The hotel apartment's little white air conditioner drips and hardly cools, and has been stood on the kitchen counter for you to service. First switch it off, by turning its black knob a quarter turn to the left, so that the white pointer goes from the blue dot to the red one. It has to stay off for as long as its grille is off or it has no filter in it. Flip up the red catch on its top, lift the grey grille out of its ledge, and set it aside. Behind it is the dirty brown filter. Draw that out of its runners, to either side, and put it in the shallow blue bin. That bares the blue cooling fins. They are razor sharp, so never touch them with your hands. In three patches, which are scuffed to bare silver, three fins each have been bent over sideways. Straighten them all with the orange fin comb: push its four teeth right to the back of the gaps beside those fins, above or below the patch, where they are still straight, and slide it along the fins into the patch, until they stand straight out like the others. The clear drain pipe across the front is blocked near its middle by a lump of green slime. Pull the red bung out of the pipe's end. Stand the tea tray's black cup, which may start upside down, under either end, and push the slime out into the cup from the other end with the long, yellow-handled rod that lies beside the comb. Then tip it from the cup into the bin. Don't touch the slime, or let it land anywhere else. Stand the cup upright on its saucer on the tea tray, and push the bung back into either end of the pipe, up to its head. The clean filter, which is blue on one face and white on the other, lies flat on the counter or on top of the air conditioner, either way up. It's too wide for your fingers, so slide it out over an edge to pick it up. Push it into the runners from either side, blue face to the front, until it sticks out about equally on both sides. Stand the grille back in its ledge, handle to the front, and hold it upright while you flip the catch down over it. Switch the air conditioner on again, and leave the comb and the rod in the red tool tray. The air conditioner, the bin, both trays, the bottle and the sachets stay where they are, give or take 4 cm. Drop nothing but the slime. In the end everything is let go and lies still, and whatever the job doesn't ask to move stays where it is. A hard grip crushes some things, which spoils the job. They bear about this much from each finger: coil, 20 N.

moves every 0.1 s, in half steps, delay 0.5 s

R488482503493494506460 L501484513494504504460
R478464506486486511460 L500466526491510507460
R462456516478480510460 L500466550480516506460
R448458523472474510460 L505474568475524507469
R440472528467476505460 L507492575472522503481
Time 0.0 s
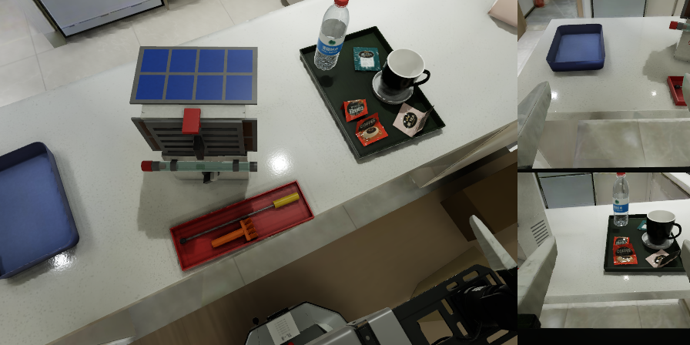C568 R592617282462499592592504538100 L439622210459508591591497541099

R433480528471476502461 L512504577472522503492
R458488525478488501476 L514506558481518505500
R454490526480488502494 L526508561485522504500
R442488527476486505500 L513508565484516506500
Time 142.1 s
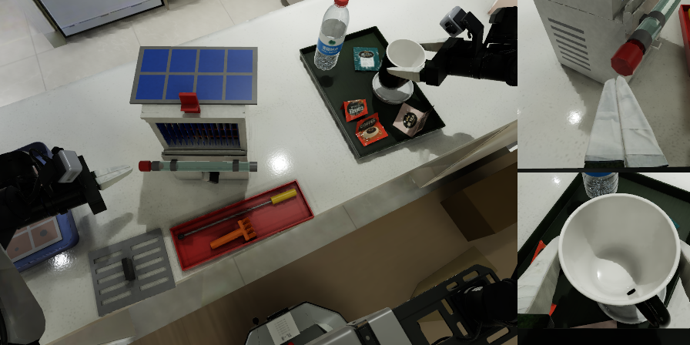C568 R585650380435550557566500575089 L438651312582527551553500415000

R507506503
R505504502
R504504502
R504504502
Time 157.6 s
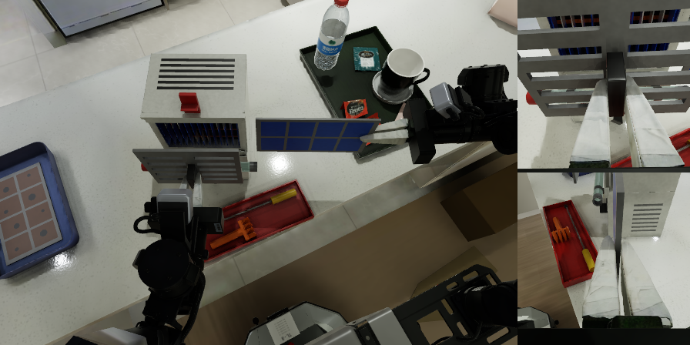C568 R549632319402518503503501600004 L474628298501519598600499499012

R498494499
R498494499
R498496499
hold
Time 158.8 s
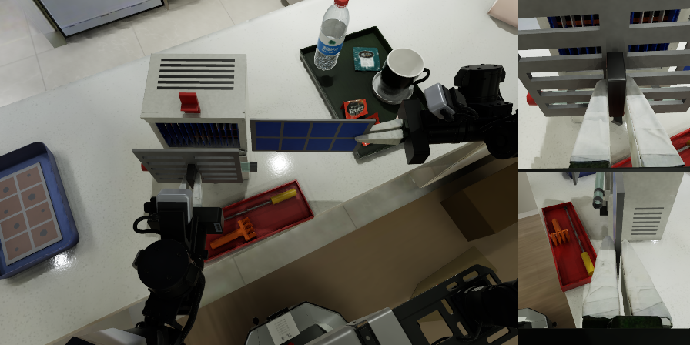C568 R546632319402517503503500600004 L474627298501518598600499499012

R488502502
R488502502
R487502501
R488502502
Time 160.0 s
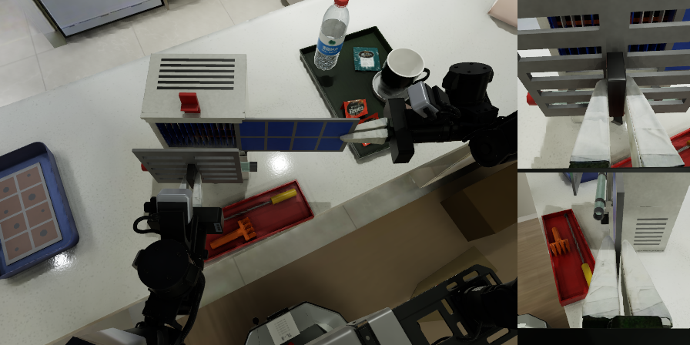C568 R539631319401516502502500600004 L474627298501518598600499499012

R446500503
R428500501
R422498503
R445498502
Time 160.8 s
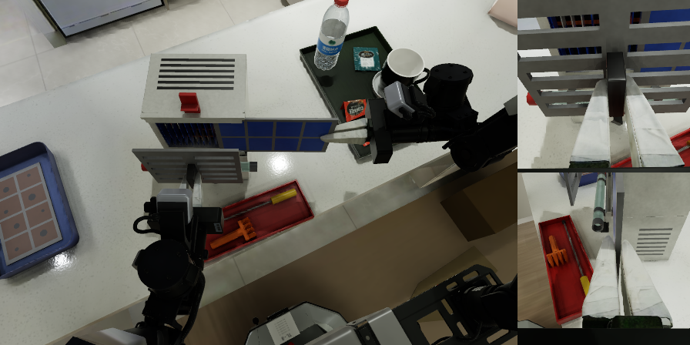C568 R529631319401517502502501600004 L474627298501518598600499499012

R434500502
R445498502
R454498500
R456498501
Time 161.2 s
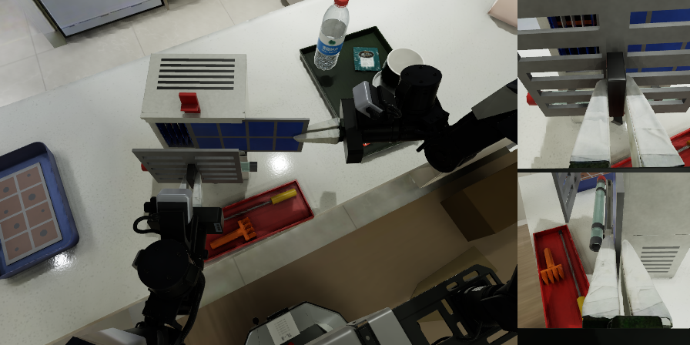C568 R518631319401517502502501600004 L474627298501518598600499499012

R456496501
R464496502
R466498503
R466498503
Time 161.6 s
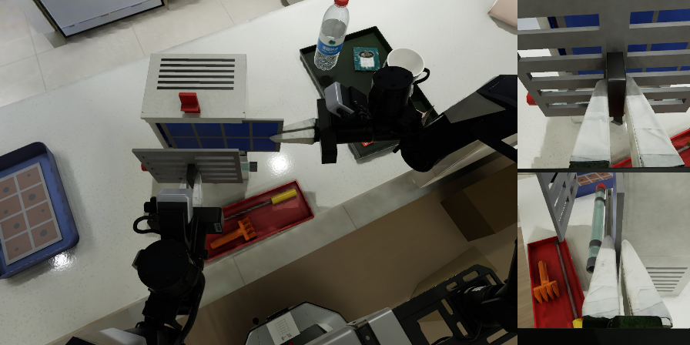C568 R508632320401517502502500600004 L474627298501518598600499499012

R480496502500500500527 L500498520
R491496500500500500527 L498496539
R498500504500500500520 L499498552
R500500504 L498508554
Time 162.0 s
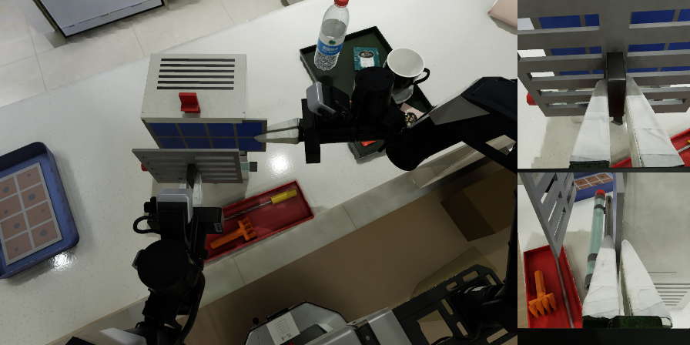C568 R500632320401517502502500600004 L474627298501518598600499499012

R517496505 L499516548497500501490
R531494505 L501514538
R535494504 L502514531
R528496506 L501514522
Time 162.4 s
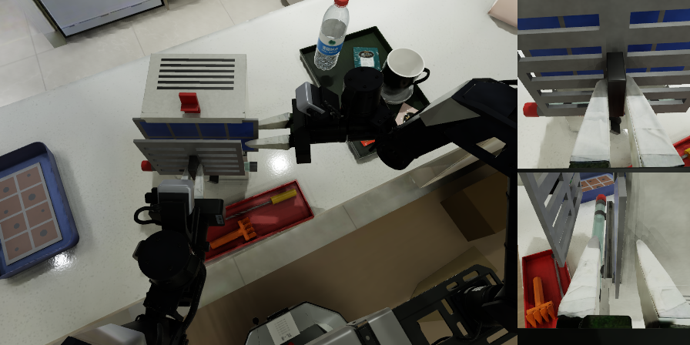C568 R497631319401516501501500600028 L475624302502517599600499498012

R523498503 L502516512
R521498502 L500516504
R521498502 L499516502
R518498504 L499516502
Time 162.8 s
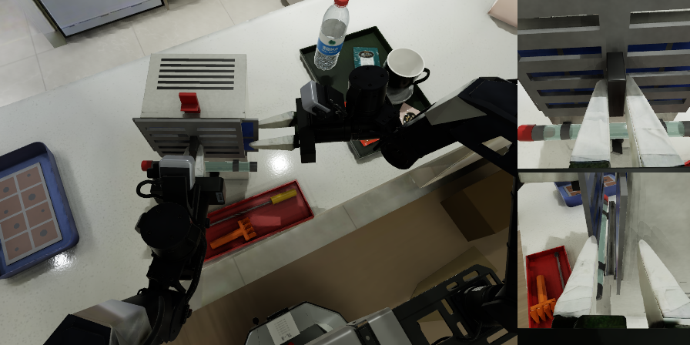C568 R500630319401516500501501600030 L475624310502516599600499498012

R518500504 L501516503
R519500502 L499514502
R514500502 L499508502
R507500503
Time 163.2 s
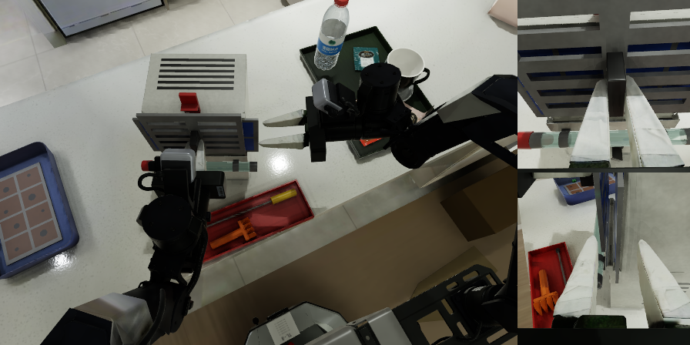C568 R503630319401516501501501600030 L475624312502516599600499498012

R505500502
R505500502
R504500502
R503502503
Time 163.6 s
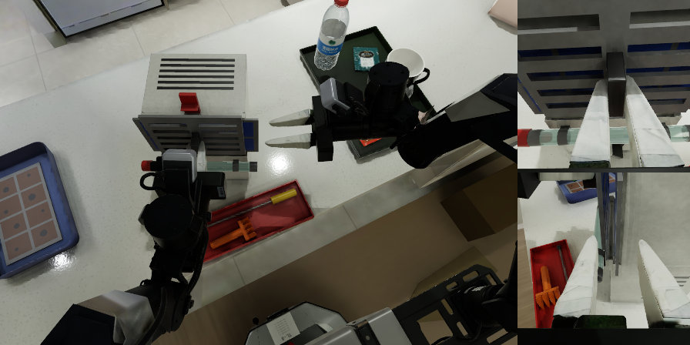C568 R506629319401516501501501600030 L475626312502517598600499498012

hold
hold
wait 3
R498496505492504499470 L499504502
R498490510481508498470 L498510505
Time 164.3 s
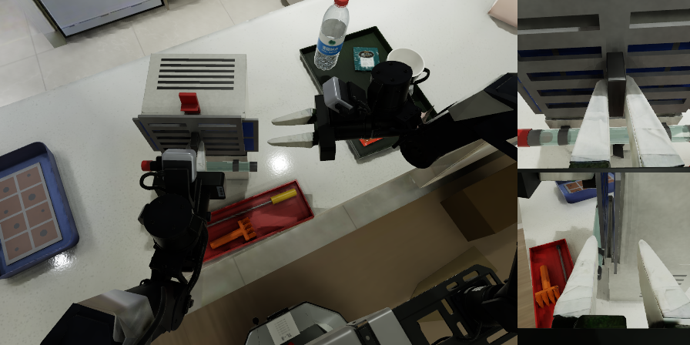C568 R507629320401516501501500600030 L475626312502517598600499498012

R513476515472512499483 L498516505
R528462516470514500500 L498518505
R541456516468516499500 L499522502499500502490
R545456511468518499500 L500524500
R532456507467516501500 L499526497
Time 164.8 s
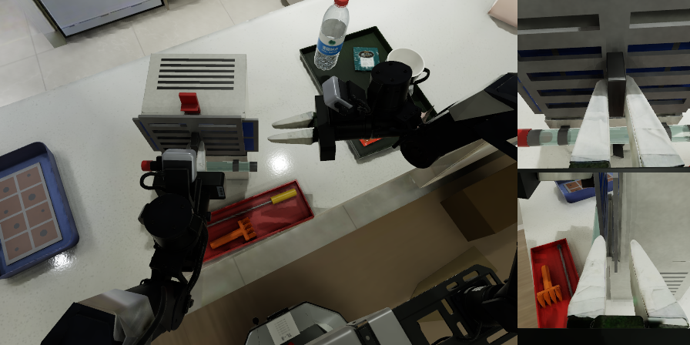C568 R507629320402517502503505600009 L475626313502518598600499498012

R516462503467516501500 L499526497
R489470500468516499500 L499518497
R470470498468514499500 L499510497
R451466492467512501500 L500504500
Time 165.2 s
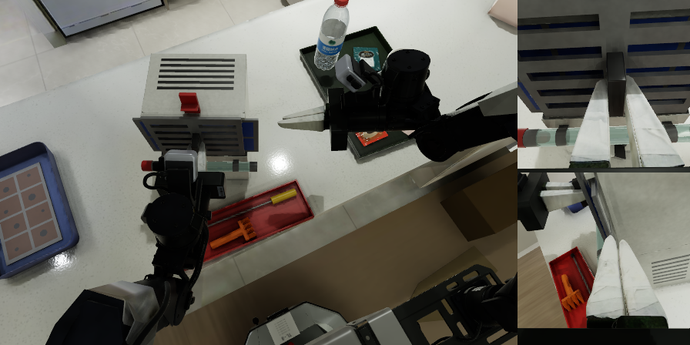C568 R513624323402519507513528595000 L475629314502517598600500498012

R444466493467512501500 L500502504
R442458492469512502500 L500504504
R446452494469514502500 L499506502
R454444495470516504500 L500506500
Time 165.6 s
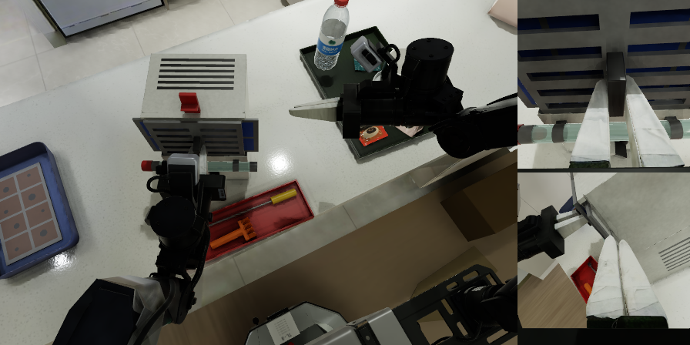C568 R515618324404523515525551583000 L475632314502517599600500498012

R462438497471516507500 L500504500
R467446501469516506500 L500506500
R468456503467514505500 L500506500
R465476505468514503500 L500504500
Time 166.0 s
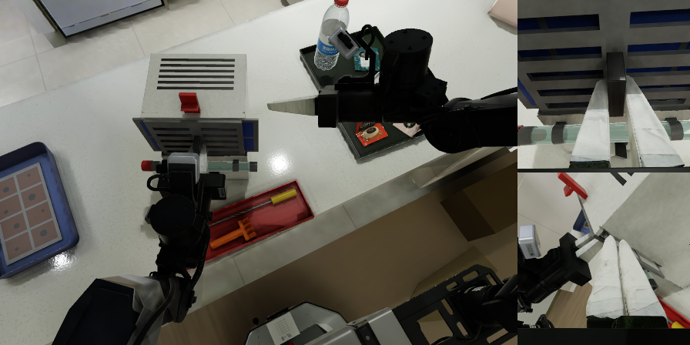C568 R506613323406528519533570564000 L475632314502517598600500498012

R460492507469514502500 L500504500
R456514505468512499500 L500504500
R457522503473510497500
R464522502479508498500
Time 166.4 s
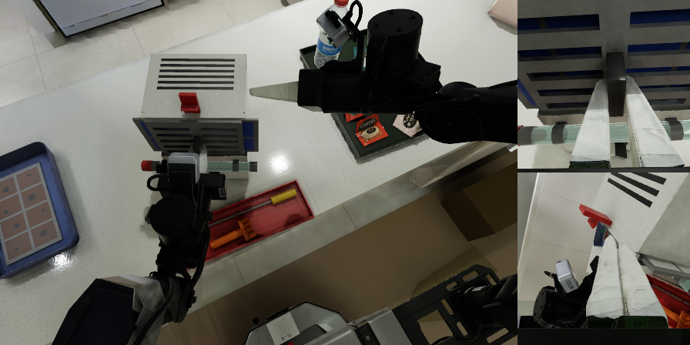C568 R499604324408530523538583541000 L475632314502517598600500498012

R477510499489502500500
R481508498489504500500
R481508498487506499500
R479510498487504499500
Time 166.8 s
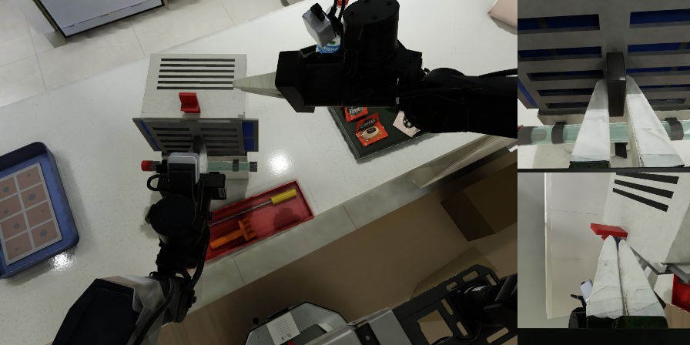C568 R493604325410535526540590517000 L475632314502517598600500498012

R482510496489504500500
R485508500489506500500
R486506498491504500500
R485500495487506499500
